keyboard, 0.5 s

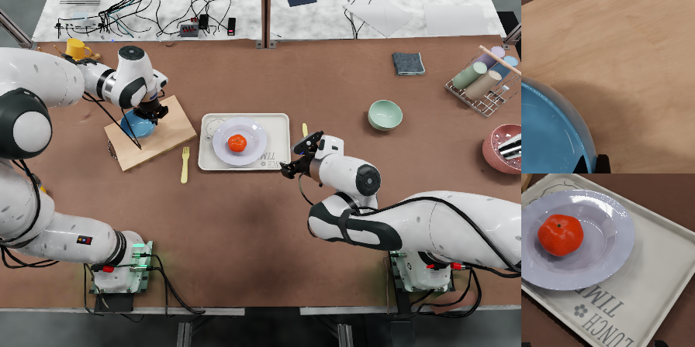R 93 845 378, -40 76 51, 79 0 62, 80. L -438 951 590, -17 98 -4, 97 17 18, 5. Camera 1040, -1 93 36, 100 1 0

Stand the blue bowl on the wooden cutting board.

L> f7 s1 x5
